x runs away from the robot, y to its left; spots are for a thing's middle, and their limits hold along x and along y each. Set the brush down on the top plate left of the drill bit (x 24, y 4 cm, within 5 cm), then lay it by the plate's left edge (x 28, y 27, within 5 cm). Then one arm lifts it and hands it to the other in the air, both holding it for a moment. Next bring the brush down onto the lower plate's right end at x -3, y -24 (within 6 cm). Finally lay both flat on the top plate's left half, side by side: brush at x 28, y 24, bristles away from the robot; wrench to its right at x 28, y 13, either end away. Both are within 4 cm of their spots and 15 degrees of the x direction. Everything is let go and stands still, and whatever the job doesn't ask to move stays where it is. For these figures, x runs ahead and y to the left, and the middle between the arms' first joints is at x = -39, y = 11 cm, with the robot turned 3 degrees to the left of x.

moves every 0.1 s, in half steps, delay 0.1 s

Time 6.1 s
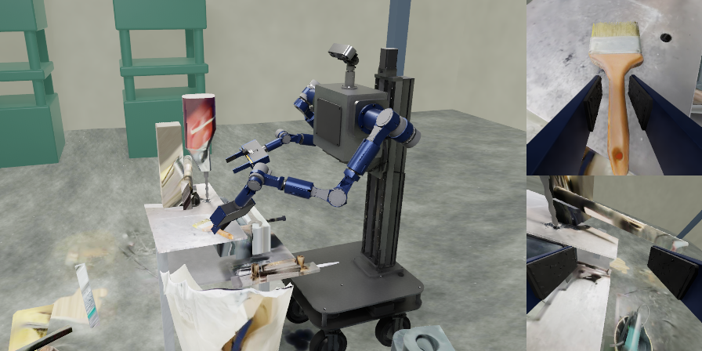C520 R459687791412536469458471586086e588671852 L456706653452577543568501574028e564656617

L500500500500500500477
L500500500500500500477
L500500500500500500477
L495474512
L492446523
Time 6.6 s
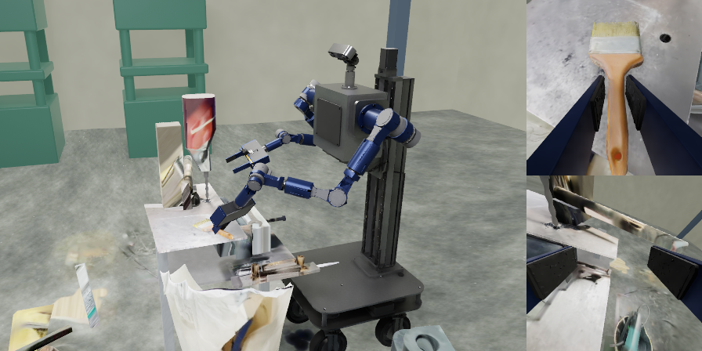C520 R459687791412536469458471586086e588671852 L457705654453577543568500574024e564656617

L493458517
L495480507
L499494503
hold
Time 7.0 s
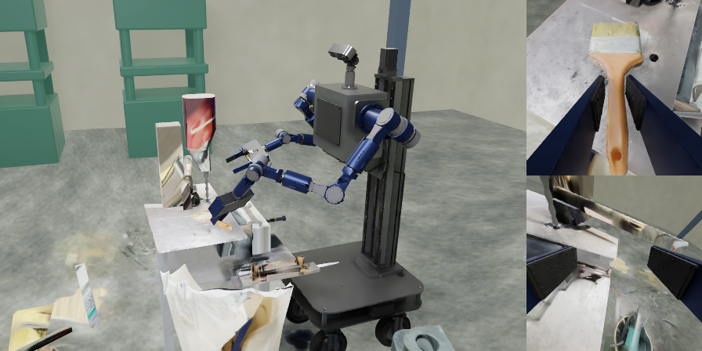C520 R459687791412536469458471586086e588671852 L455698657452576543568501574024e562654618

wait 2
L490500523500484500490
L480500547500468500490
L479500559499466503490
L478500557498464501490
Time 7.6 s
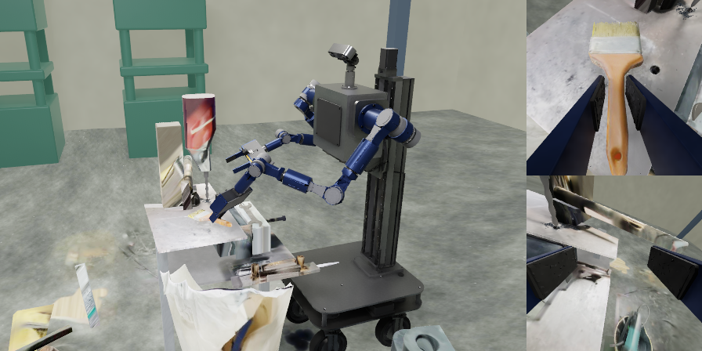C520 R459687791412536469458471586086e588671852 L452698663446577535555500584024e562657624

L479502559500464500490
L478498557500466500490
L478498557500466500490
L478498557498464501490
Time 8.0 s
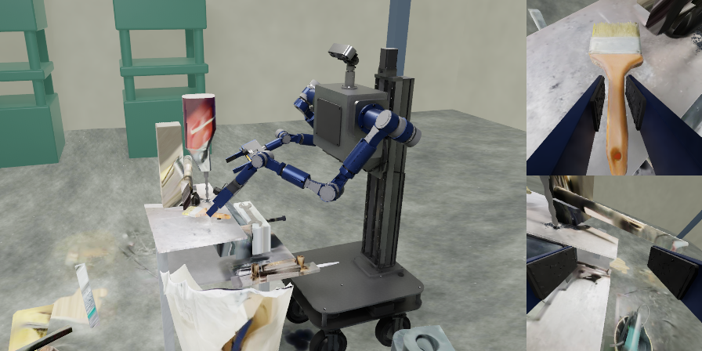C520 R459687791412536469458471586086e588671852 L447697675438576519529500596024e560659640

L478498557498464501490
L478498557498466501490
L480502551500470500490
L483504545501474502490
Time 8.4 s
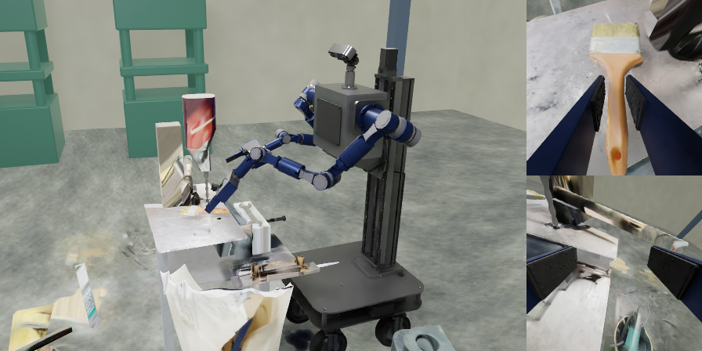C520 R459687791412536469458471586086e588671852 L443699686436577501501500600024e557654657

L486504534499480503490
L493504522498490501490
L497508511500496500490
L497516506500496500490
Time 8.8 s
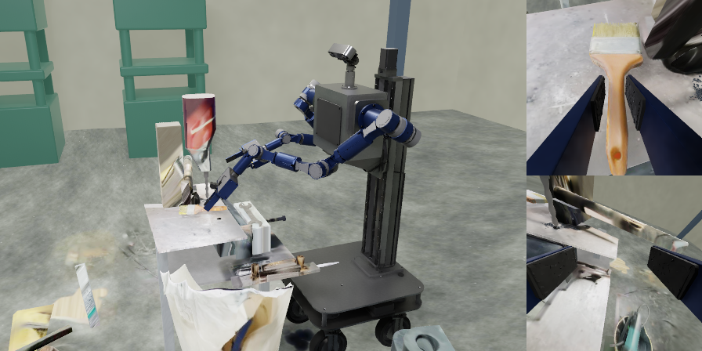C520 R459687791412536469458471586086e588671852 L441700693436576493489500599024e554648666

L497516506
L498512505500498500490
L499510503
L497508504500498500490
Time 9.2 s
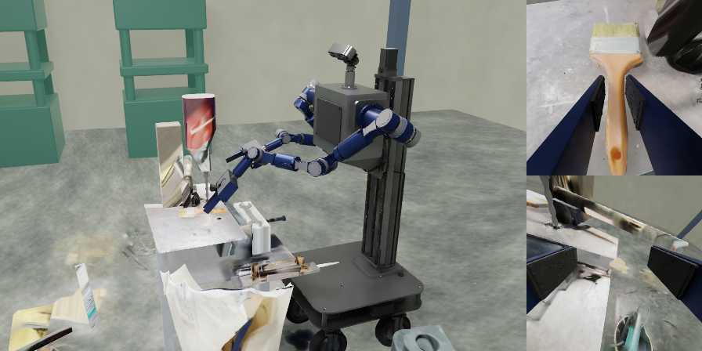C520 R459687791412536469458471586086e588671852 L440704693436577491486500599024e554646668

L497508504
L497508504500498500490
L499508503
hold
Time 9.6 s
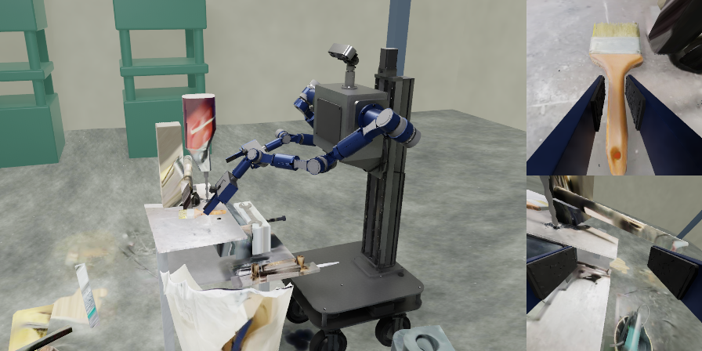C520 R459687791412536469458471586086e588671852 L440705694436577490485500599024e553644669

hold
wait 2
L500500500500498500525
L500500500500498500525
L500500500500500500514
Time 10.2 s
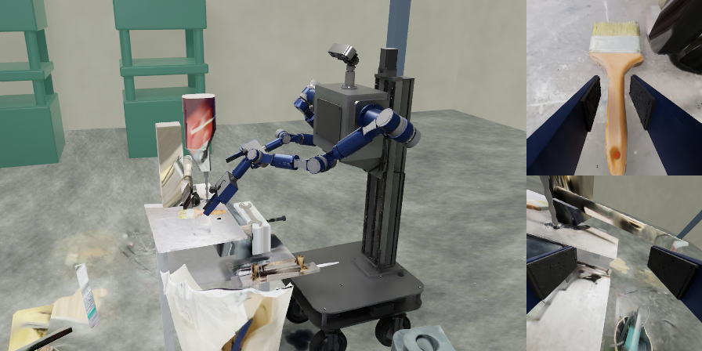C520 R459687791412536469458471586086e588671852 L440706694437577490484500599041e553644669

hold
hold
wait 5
L500500500500500500460
L500500500500500500460
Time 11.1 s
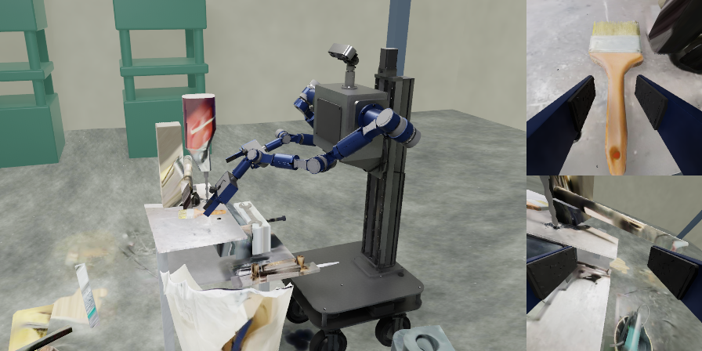C520 R459687791412536469458471586086e588671852 L440706694437577490484500599036e553644669

L500500500500500500476
L500500500500500500477
L500500500500500500477
L500500500500500500477
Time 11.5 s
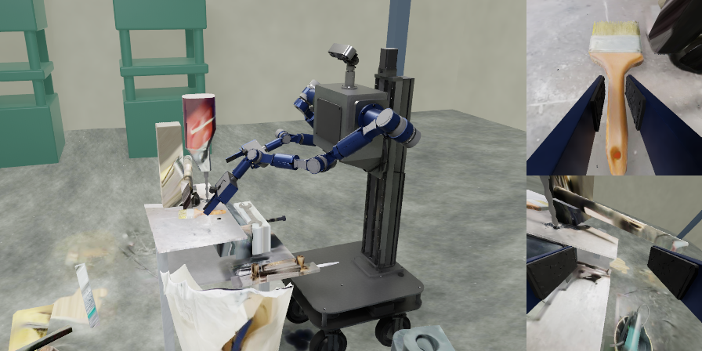C520 R459687791412536469458471586086e588671852 L440706694437577490484500599024e553644669

L501474488
L500448479500502500490
L503462458500504500490
L504484439
L507498431500504500490
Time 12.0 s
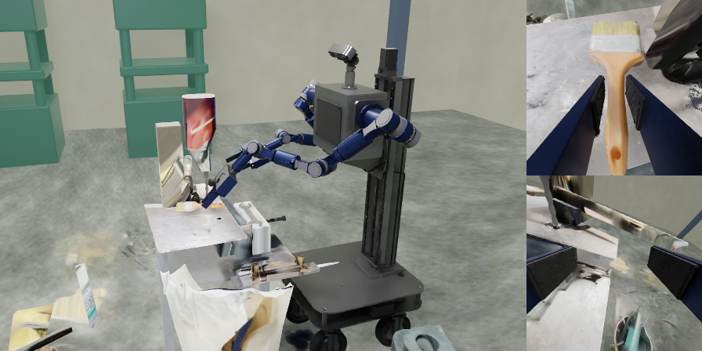C520 R459687791412536469458471586086e588671852 L439696689435576492487500599024e554648665

L507502431
L507506428500504500490
L506504429
L507502431500504500490
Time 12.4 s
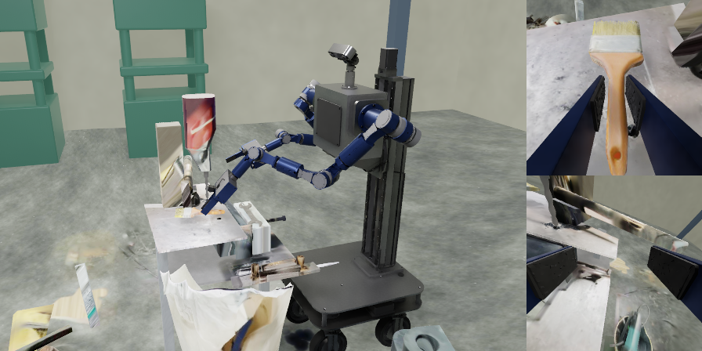C520 R459687791412536469458471586086e588671852 L441697674435576494490500599024e557654654

L505502432
L506504429499504498490
L507502431499506498490
L505504436
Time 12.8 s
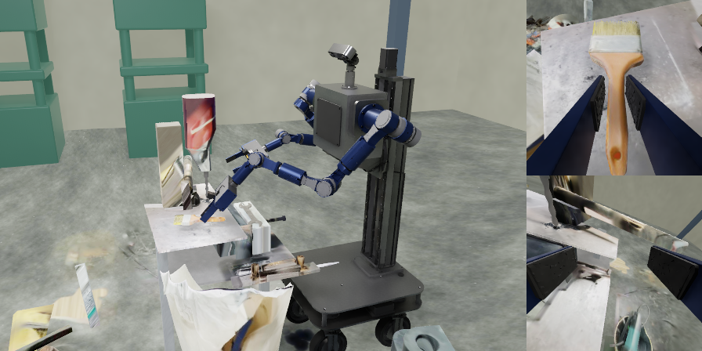C520 R459687791412536469458471586086e588671852 L442698659436576496493500600024e559658645

L502506444500502500490
L503506458
L501514472500502500490
L501520481
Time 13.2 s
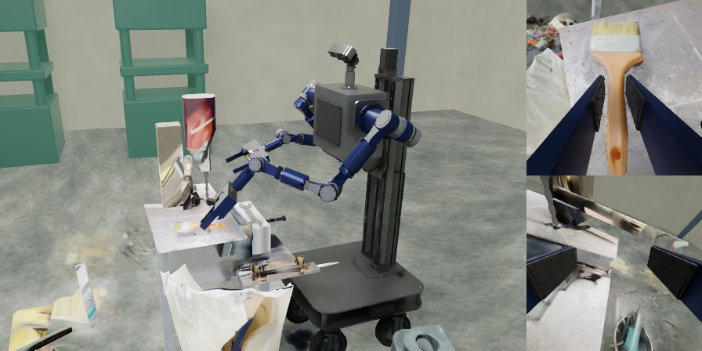C520 R459687791412536469458471586086e588671852 L443699648436576497495500600024e561659638

L501518486
L502516490
L501514493
L501510493
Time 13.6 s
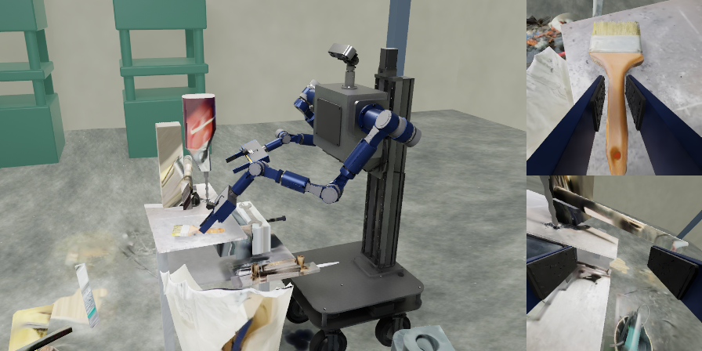C520 R459687791412536469458471586086e588671852 L443702645435576497496500600024e562660636

L501508493
L500506496500502500490
L501508497
L501510497
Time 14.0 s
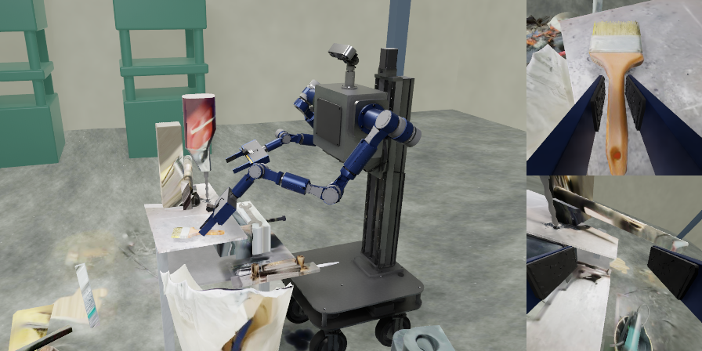C520 R459687791412536469458471586086e588671852 L443704644435576498496500600024e562661636

L500508500
hold
hold
hold
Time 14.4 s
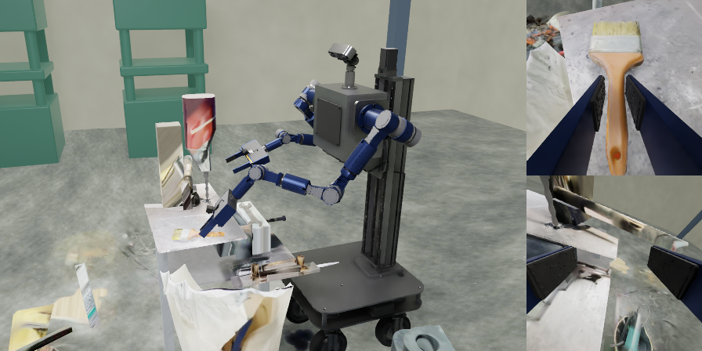C520 R459687791412536469458471586086e588671852 L443705644435576498496500600024e563661635

hold
L500500500500500500525
L500500500500500500525
L500500500500500500513
hold
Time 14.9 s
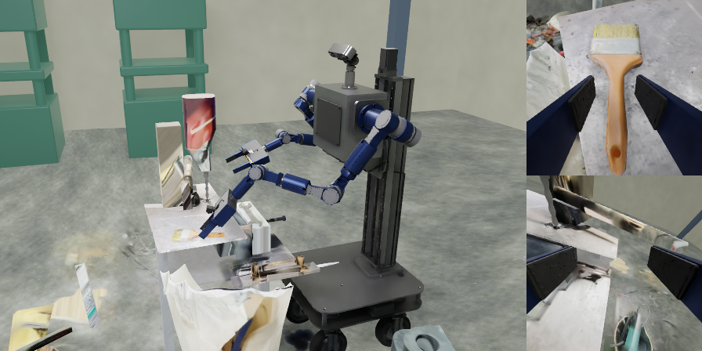C520 R459687791412536469458471586086e588671852 L443705644435576498496500600048e562660636

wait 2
L500502500501500484500
L500504500501500468500
L497496499500500475500
L498494501501500486500
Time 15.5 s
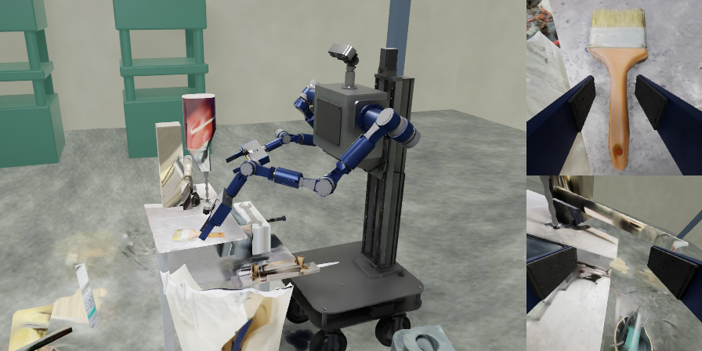C520 R459687791412536469458471586086e588671852 L443706643446584498496500600048e555653636

L501498502501500493500
hold
hold
hold
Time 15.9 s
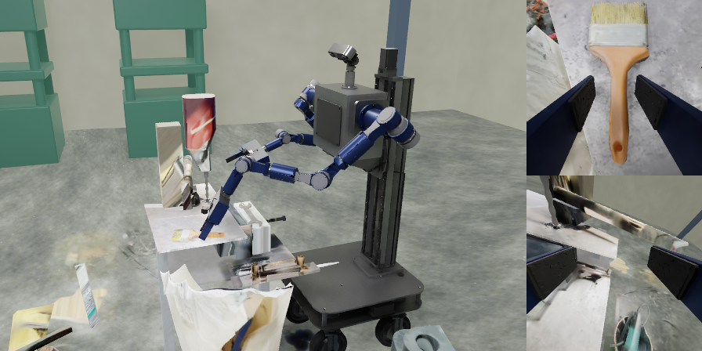C520 R459687791412536469458471586086e588671852 L443706643451587498496500600048e552648637

R500498496e500500500
R500496482496496502500e496502497
R499492464494490505500e495504496
R498486449491488509500e491508491
R498480436488486511500e489510488
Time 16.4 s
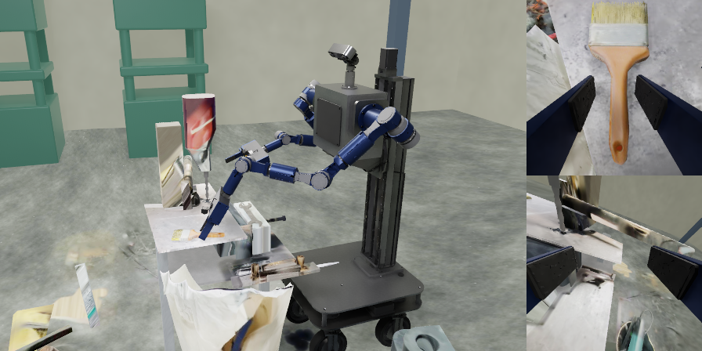C520 R459686785412532464455472585086e587671852 L443706643451587498496500600048e552648637

R499474426484486513500e485512488
R501468420483486516500e484512486
R503462419482486518500e480512483
R506458420481488519500e478514484
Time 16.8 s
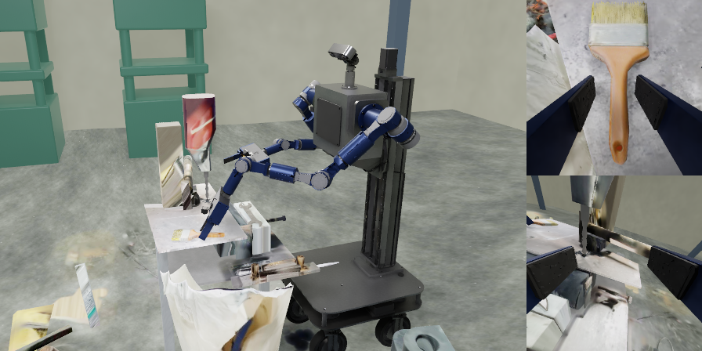C520 R459680769414518451448476582086e583674849 L443706643451587498496500600048e552648637

R509458423481492519500e477514483
R509460432481496519500e475514482
R510464438483500520500e472514481
R513472443486504516500e467514481
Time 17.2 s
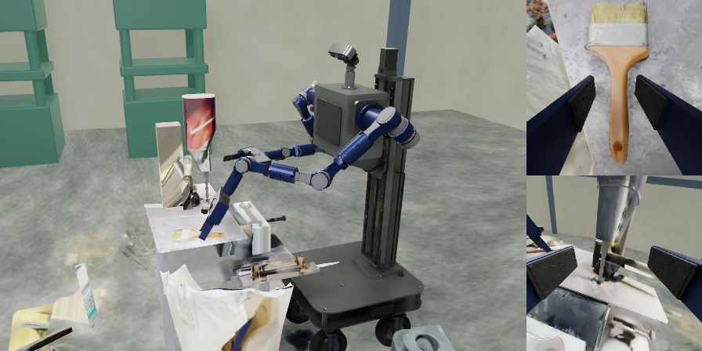C520 R461671753416497446448478583086e578677845 L443706643451587498496500600048e552648637

R516484453487506509500e467512484
R519498458493510508500e468510483
R522510464499512507500e466510482
R526520468506512503500e465508485
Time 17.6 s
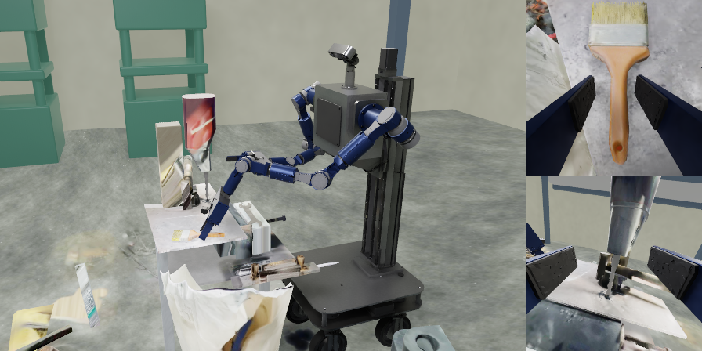C520 R464669744413487452455479587086e571679841 L443706643451587498496500600048e552648637

R531532473513514502500e464508483
R535542477516514501500e464508483
R542548480522512500500e465506485
R543550487527510499500e464504487
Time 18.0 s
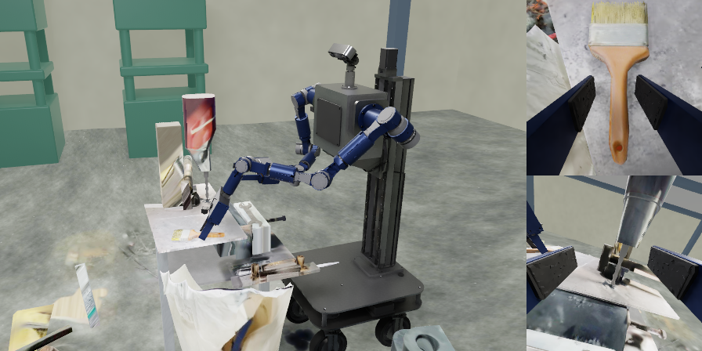C520 R472677738409491460465468588086e564681838 L443706643451587498496500600048e552648637

R542550494530508500500e465504489
R542548498532508501500e467502488
R541546501532506501500e470502486
R536540508530506502500e472502490
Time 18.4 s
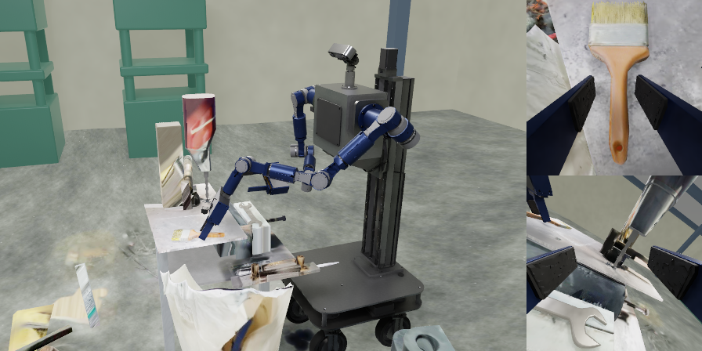C520 R481688737406499465471448580086e557681835 L443706643451587498496500600048e552648637

R531534511530504505500e475500491
R524528512525504505500e480500492
R519522510520504503500e485500492
R513514507515502503500e488500495
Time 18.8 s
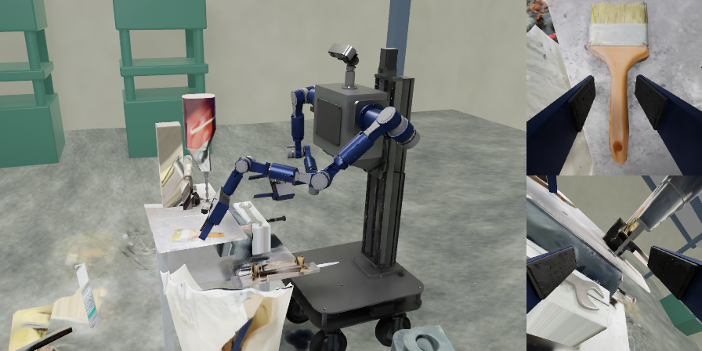C520 R487696740405504469475431568086e552682834 L443706643451587498496500600048e552648637

R507508505508500503500e493500499
R504502503e496500500
hold
hold
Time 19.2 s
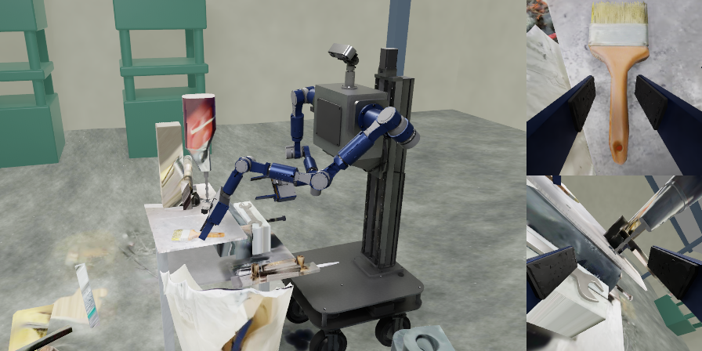C520 R489697740405504470476428565086e550682833 L443706643451587498496500600048e552648637

hold
hold
L500500500500500500460
L500500500500500500460
L500500500500500500476
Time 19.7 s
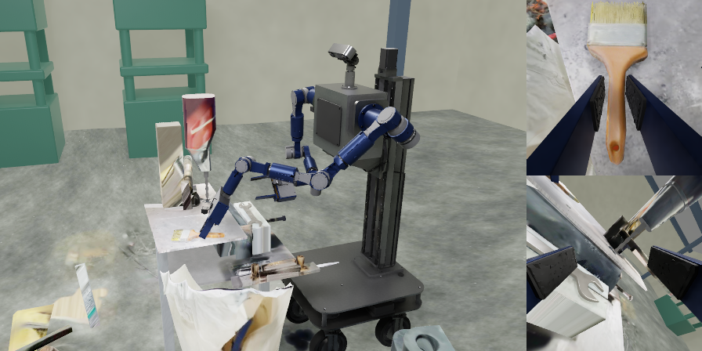C520 R489697740405504470476427565086e550682833 L443706644451587498496500600024e552648637

L499500498500500500477
L500500500500500500477
hold
L507478514
L516452530501500502490
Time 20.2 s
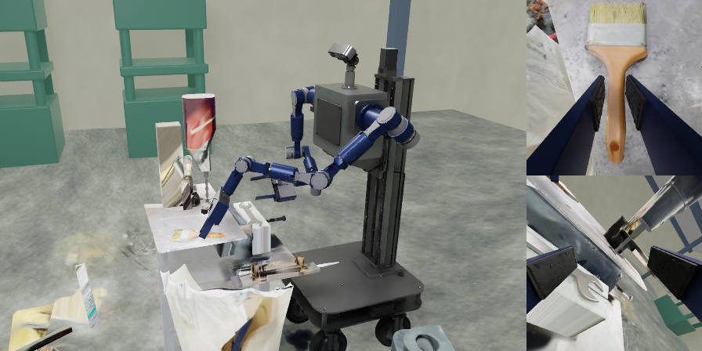C520 R489697740405504470476427565086e550682833 L444706644451587498496500600024e552648637

L520452542505498504490
L525462548510494506490
L527474556514492509490
L529484559515492510490
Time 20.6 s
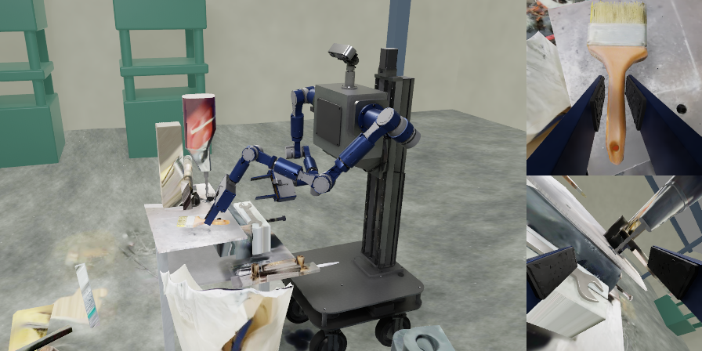C520 R489697740405504470476427565086e550682833 L448696653447585501493495600024e555653640

L528490562515490510490
L526494563517488511490
L528498562518490513490
L529500564518490513490
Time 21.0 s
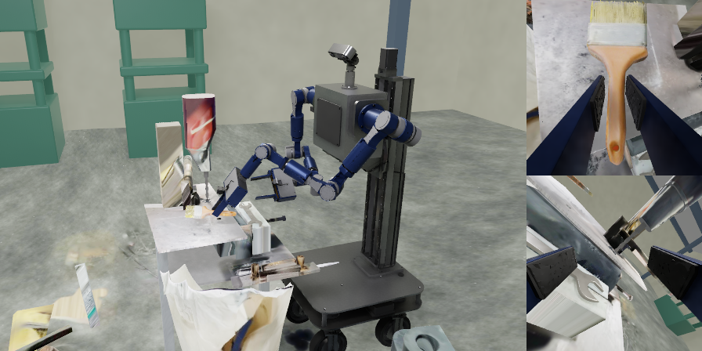C520 R489697740405504470476427565086e550682833 L454693667440580506486482597024e563662647

L529496564517490511490
L529496564517490511490
L529498564518488513490
L528498562518488513490
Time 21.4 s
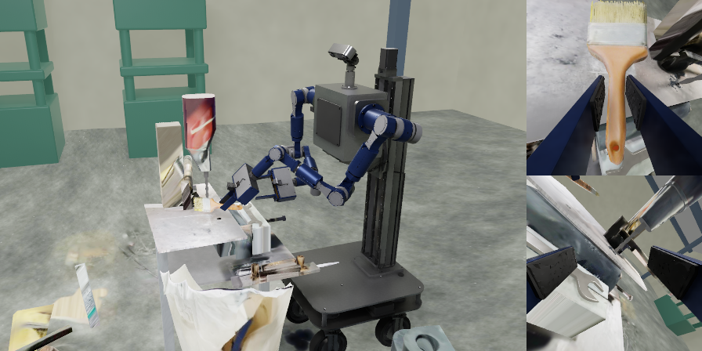C520 R489697740405504470476427565086e550682833 L460692680432572511481467592024e573670655

L528496562517490511490
L526496563518490513490
L528496562518488513490
L531498563517490511490
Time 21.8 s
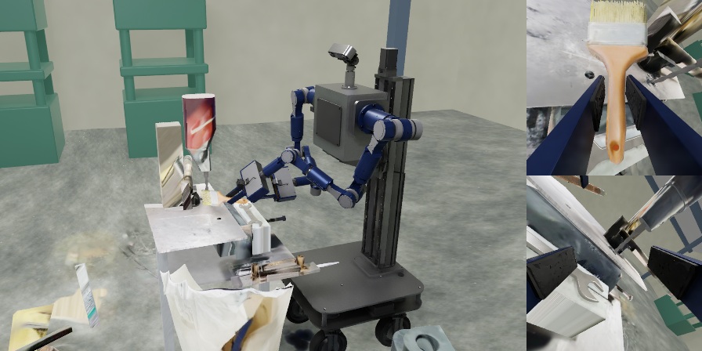C520 R489697740405504470476427565086e550682833 L466691694424563514477453585024e585676664

L528494562518490513490
L528494562518488513490
L528494562515488512490e566498560
L529496564515490512490e568492564
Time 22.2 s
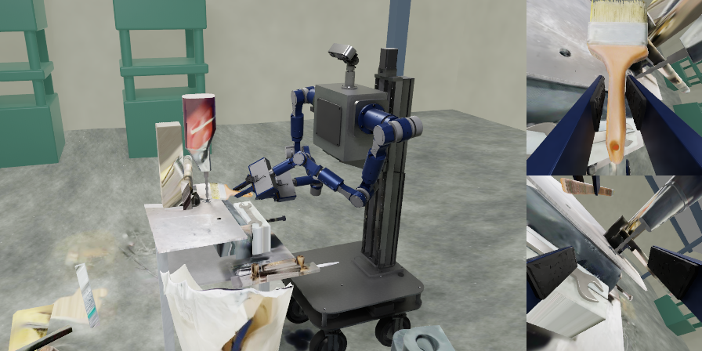C520 R489697740405504470476427565086e550682833 L472689707416553515475439575024e598678674

L526500563517490511490
L526504563516492510490
L514502535507496505490
L509510529501498502490e525482539
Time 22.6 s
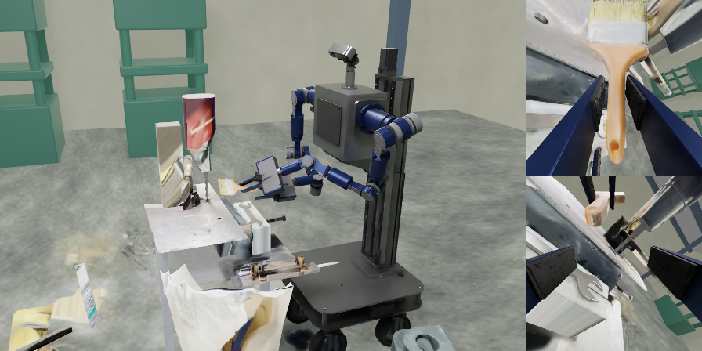C520 R489697740405504470476427565086e550682833 L477689720412545516476429566024e610676684

L508512537502498504490e526476545
L511512537
L507508521503498501490
L502506517
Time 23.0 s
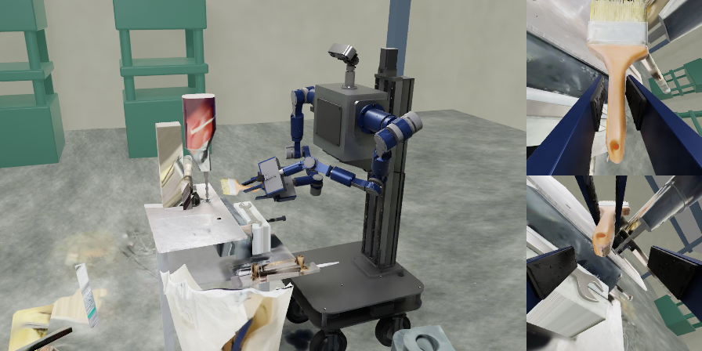C520 R489697740405504470476427565086e550682833 L479691727411543515476428565024e614672691

L501508520e509484525
L502508517e509484522
L502506512
Re500500500 L500504504e495506491
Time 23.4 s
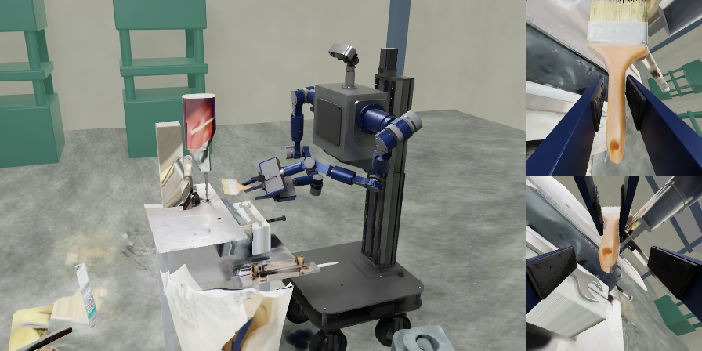C520 R489697740405504470476427565086e550682833 L479692731411542515476427564024e615670694

L500502504
L502502508
L500504509
L500504509
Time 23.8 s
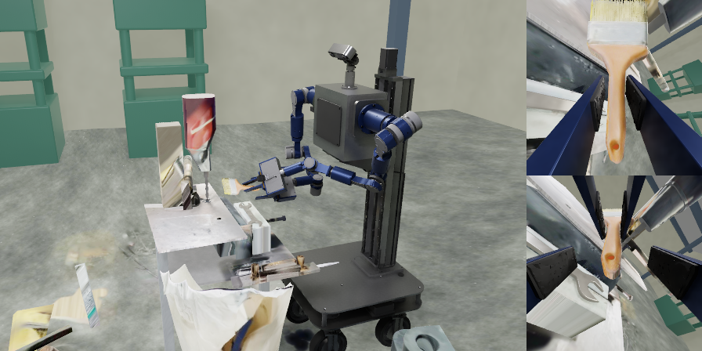C520 R489697740405504470476427565086e550682833 L479693732411542515476427564024e614670693

L500502509
L500502504
hold
hold
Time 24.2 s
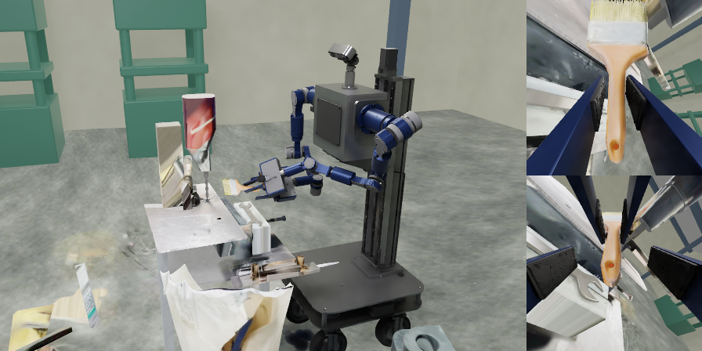C520 R489697740405504470476427565086e550682833 L479694733411542515476427564024e614670693

hold
R501500497500500500460
R504498495500500500460
R503498496500500500460
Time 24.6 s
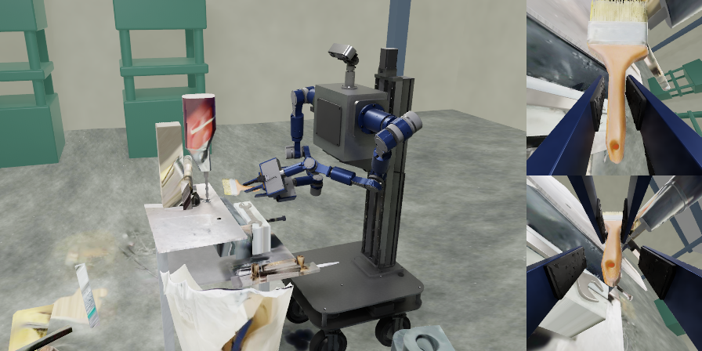C520 R489697740405504470476427564057e550682833 L479694733411542515476427564024e614670693

R501500497500500500460
R500500500500500500467
R500500500500500500477
R500500500500500500477
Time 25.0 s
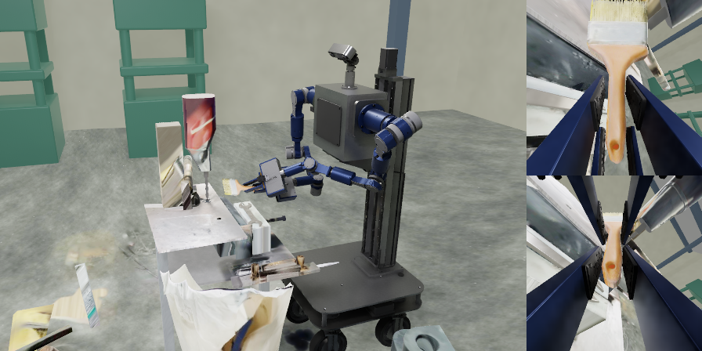C520 R489697740405504470476427564023e550682833 L479694733411542515476427564024e614670693

R502500499500500500477
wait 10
L500500500500500500539
L500500500500500500539
L500500500500500500524
hold
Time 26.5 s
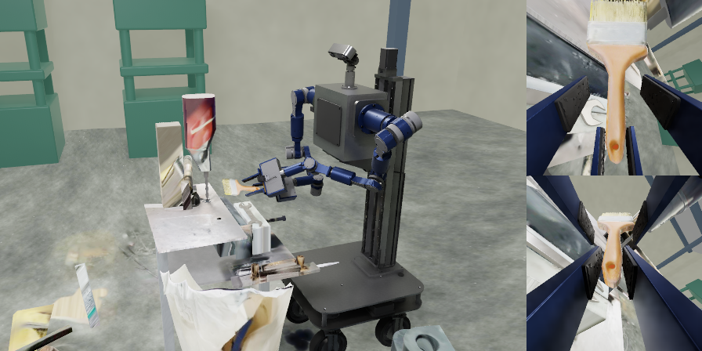C520 R489697740405504470476427564023e550682833 L479694733411542515476427564062e614671693

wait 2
R499504514495502496490 L512480480498504501500
R500506530492502493490 L523462463495508503500
R499510550488504490490 L520476469490520503500
R498514564485506485490 L512492480485530506500e500532448
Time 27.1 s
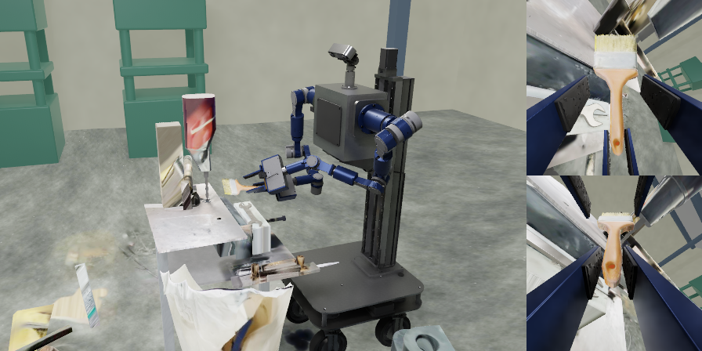C520 R489698744405507471474431568023e550681836 L482688729411541519482429568062e616673690

R500516568484504486490 L507498487486532507500e490530442
R500514568484504486490 L503504492485530506500
R500514568485506485490 L502506495483530507500
R500516568484506486490 L501506493483532507500
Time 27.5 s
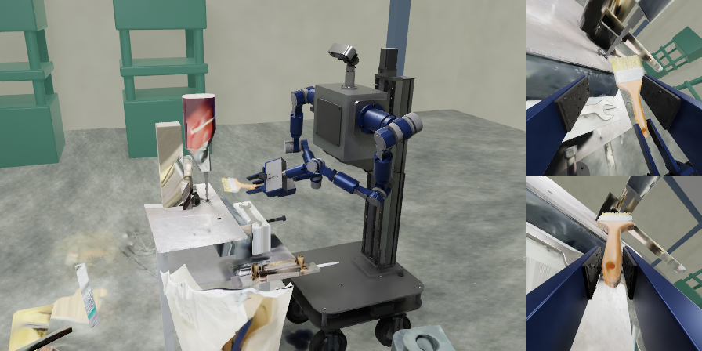C520 R489701759405514473470444577023e549677848 L483689727415540534502438578062e613680676

R499518566484504486490 L501506493483532507500
R499518566484504486490 L501506493482532509500e463510429
R499522566484504486490 L501506493482532509500e464502435
R500526564484504483490 L501506493485532506500
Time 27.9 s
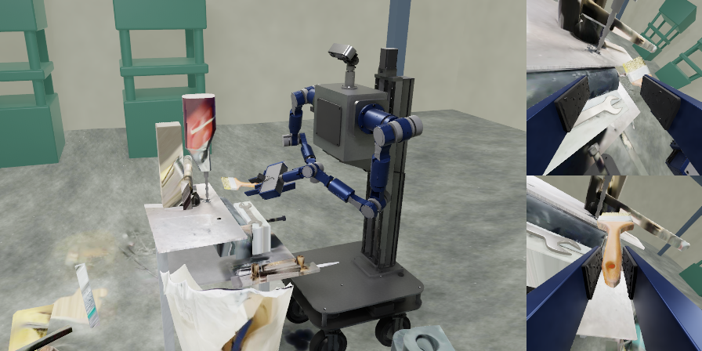C520 R489705773406520474468458585023e547670860 L484690726423541549526450582062e604683657

R499536559484504483490 L501508493483532507500
R498542556484504483490 L500508491483532507500e452486435
R498548548484502483490 L500510491483532507500e456482446
R499554541485500485490 L501510493483530507500
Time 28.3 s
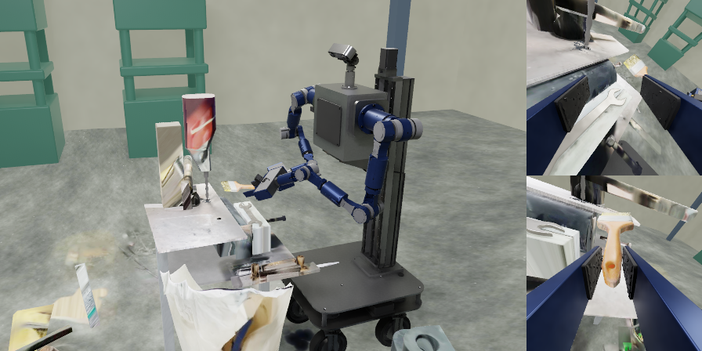C520 R489713785408529474466475591023e544663869 L485692724435544562549462579062e593681641

R499562532488500486490 L500512491483530507500
R499564523490500485490 L498510492484532508500
R499566514491498487490 L500514491483532507500e460472471
R499566507492498489490 L499514489483530507500e467478493
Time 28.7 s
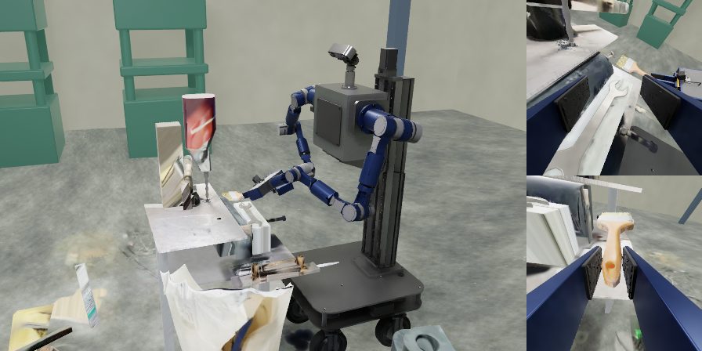C520 R489727791412537470464488592023e541660872 L485695723448550569569476569062e581674627

R498568501492498489490 L502514495485530506500
R498562496493498490490 L501514493485528506500
R499538498497498495490 L499508494491518505500e485492510
R499530498498498496490 L500508496493516504500e492502524
